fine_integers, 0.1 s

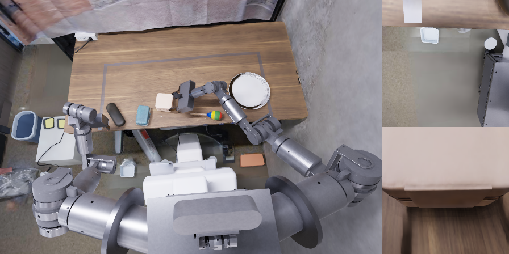R 556 121 64, 12 70 -71, 98 -17 0, 94. L 415 534 94, 2 0 -100, 0 -100 0, 96. Camera 24 37 1221, 30 -1 -95, -8 -100 -1
55583,12061,6431,-19312,-16192,-7968,9439,41501,53388,9419,31403,15,256,9591

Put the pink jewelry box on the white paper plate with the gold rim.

55748,9181,9083,-19544,-15985,-8072,5268,41500,53388,9419,31403,15,256,9591
